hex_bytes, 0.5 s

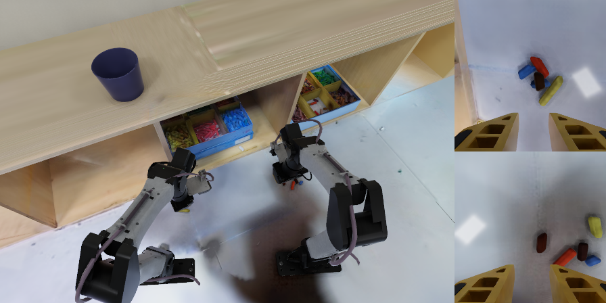R 197 845 390, -6 99 11, 93 1 36, 25. L -153 830 303, -3 99 14, 45 14 -88, 21. Camera 913, 0 86 50, 100 0 0

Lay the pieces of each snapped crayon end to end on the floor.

78583C8797DB785850BAC77F82988C7D37817F0C62
